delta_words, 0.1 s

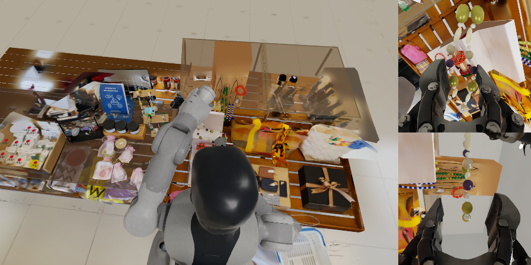R 126 1037 595, -24 -12 96, -8 -99 -14, 65. L -13 1027 720, -19 95 25, 55 -11 83, 39. Camera 1491, 2 85 53, 100 -2 0

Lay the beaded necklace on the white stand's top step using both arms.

R right 0 tipaway 0 close 5 L right 0 close 15
